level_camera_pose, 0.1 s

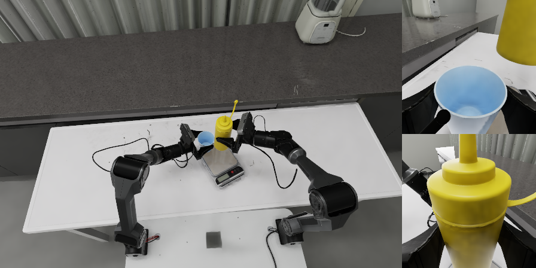R 73 764 462, -90 26 34, 35 0 94, 62. L 15 897 502, 88 22 42, 44 -2 -90, 72. Camera 1018, -1 86 51, 100 1 0
R518691365410526534535500594062 L504724376588522542544498410072

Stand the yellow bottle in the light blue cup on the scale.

R518691365410526534535500594052 L512724370591522535536500407062
